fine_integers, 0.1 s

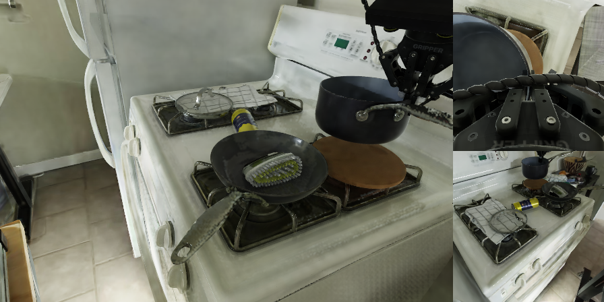R 744 -206 178, 16 1 -99, 6 -100 1, 6. Camera 234 -372 351, 51 68 -53, 81 -59 3
74447,-20551,17767,-31292,-1024,-2560,618

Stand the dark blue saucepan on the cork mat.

74274,-22819,15639,-31091,-980,-2706,38
